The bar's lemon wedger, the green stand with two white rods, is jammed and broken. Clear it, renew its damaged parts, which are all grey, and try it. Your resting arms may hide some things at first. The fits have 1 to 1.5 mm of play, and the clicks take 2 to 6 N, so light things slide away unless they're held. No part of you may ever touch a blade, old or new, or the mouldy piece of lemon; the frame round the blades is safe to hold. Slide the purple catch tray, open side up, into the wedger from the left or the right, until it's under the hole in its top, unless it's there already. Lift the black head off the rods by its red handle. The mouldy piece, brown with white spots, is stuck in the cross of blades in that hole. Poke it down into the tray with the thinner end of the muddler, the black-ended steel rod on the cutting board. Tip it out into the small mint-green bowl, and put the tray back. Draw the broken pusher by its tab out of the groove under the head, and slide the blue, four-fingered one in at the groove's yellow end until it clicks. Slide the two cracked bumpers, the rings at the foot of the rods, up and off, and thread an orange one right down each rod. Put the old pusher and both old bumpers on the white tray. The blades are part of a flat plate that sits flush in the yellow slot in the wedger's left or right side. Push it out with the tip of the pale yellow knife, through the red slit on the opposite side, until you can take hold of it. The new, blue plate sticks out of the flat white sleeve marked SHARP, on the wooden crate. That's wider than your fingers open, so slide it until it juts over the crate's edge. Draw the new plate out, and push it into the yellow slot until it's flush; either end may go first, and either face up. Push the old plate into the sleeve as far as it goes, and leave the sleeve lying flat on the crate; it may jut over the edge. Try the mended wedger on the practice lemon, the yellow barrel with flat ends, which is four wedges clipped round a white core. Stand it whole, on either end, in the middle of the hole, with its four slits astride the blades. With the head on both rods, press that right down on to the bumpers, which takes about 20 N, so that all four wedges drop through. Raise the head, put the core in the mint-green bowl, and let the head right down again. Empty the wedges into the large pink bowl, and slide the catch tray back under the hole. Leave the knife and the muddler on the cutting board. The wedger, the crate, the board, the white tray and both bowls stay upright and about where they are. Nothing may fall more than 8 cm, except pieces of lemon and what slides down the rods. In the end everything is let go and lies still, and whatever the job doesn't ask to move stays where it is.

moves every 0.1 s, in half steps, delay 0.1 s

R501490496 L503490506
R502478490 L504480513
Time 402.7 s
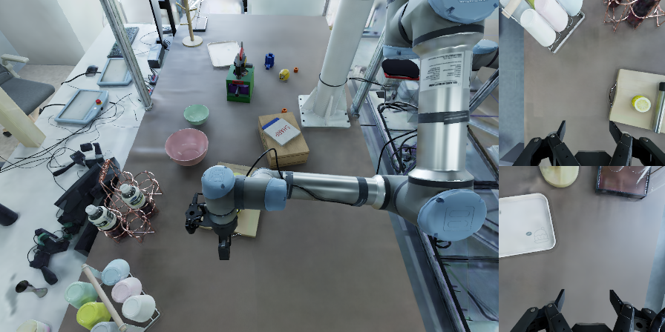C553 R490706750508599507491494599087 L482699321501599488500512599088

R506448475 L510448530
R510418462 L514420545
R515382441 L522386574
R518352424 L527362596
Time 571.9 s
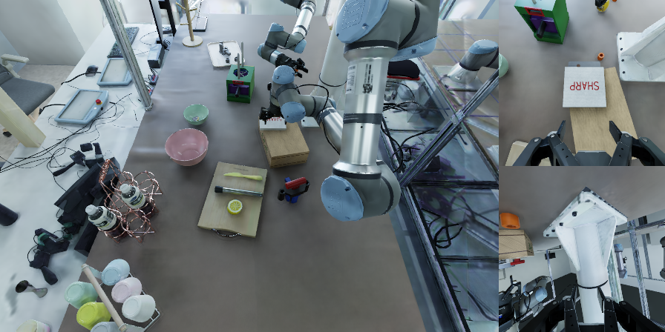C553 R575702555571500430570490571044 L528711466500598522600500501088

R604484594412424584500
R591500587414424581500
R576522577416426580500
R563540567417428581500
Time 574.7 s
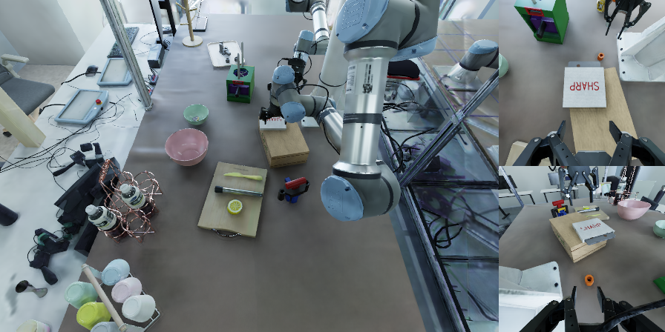C553 R554728539476573436407502538044 L528711466500597522600500501088

R490530501497506506500
R494522500
R497512500
R499506501
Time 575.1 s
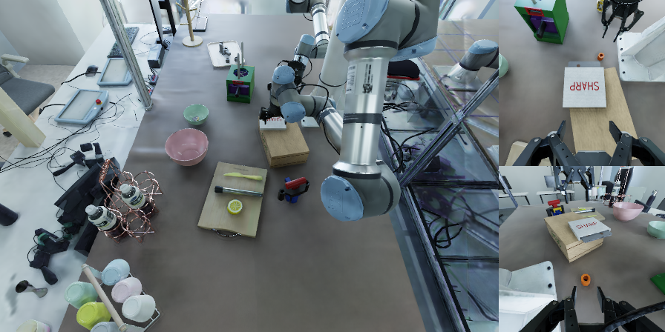C553 R552732539471571436409500541044 L528711466500597522600500501088

hold
hold
hold
hold
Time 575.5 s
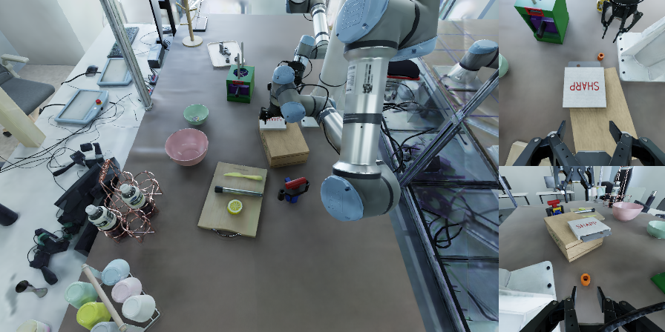C553 R552733539471571436409500541044 L528711466500597522600500501088

hold
R497506494
R494514489
R489530474
R483542460
R481544457
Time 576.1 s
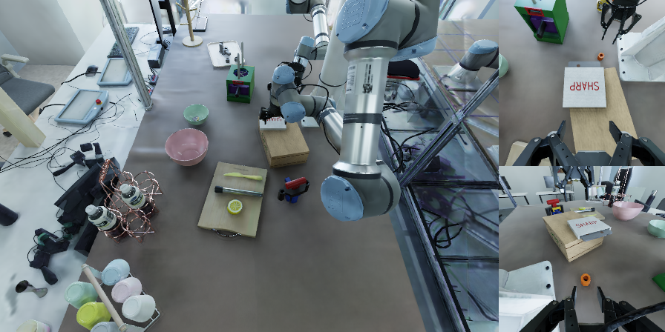C553 R552735538471571436409500541044 L528711466500597522600500501088

R481544457
R482540462
R482536464
R483534466
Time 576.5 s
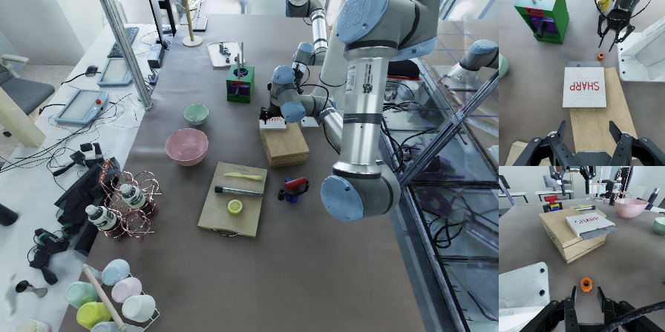C553 R550740533471571436409500541044 L528711466500597522600500501088

R485532467
R486528472
R487524476
R492516483
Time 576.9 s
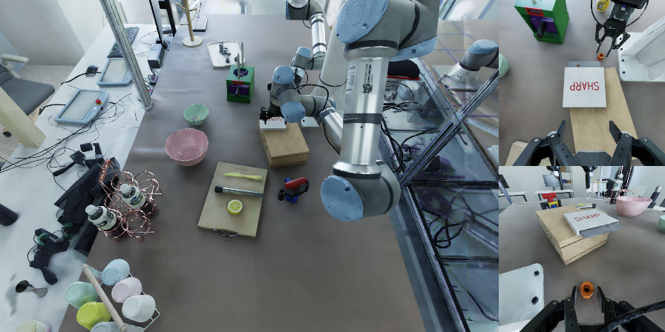C553 R548744529471571436409500541044 L528711466500597522600500501088

R494508489
R496504493500498500460
R497500494500498500460
R497498497500498500460
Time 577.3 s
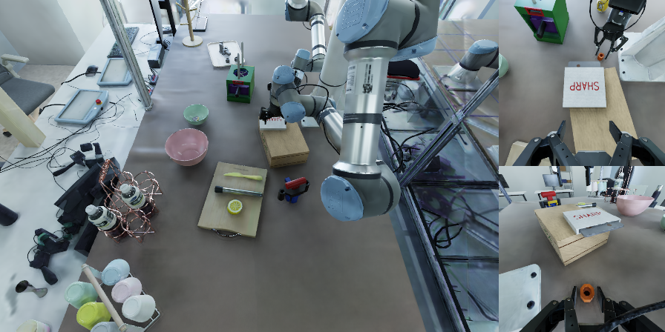C553 R547746528471571436409500541044 L528711466500597522600500501088

hold
R499498499500500500463
R499498499500500500473
R500500500500500500473
